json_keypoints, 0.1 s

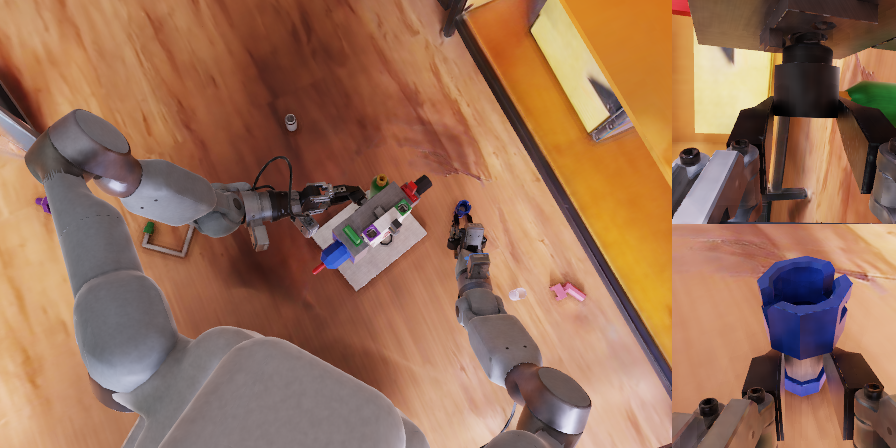R 565 -121 24, 77 39 -50, 46 -89 1, 21. L 432 123 223, 64 -73 -24, -28 7 -96, 32. Camera 122 3 1427, 19 10 -98, 46 -89 0
{"right": {"points": [472.6, -168.0, 84.0, 555.8, -102.4, 23.9, 574.7, -139.1, 24.2]}, "left": {"points": [356.0, 211.4, 252.1, 425.0, 125.4, 198.1, 439.6, 121.6, 247.9]}}

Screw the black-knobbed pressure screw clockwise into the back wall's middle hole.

{"right": {"points": [472.6, -168.2, 84.0, 560.7, -112.1, 24.0, 569.9, -129.8, 24.2]}, "left": {"points": [353.3, 212.6, 232.8, 430.8, 122.8, 211.7, 433.3, 122.6, 231.6]}}
